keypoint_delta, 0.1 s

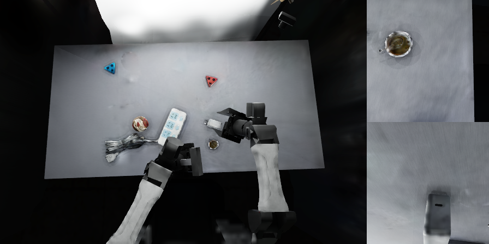R 132 828 130, -40 88 25, -33 11 -94, 63. L 1 857 -23, 58 81 11, 12 5 -99, 73. Camera 910, 0 99 15, 100 0 0

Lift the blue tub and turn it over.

R498454491503484528497504511 L501524502498499488495508497
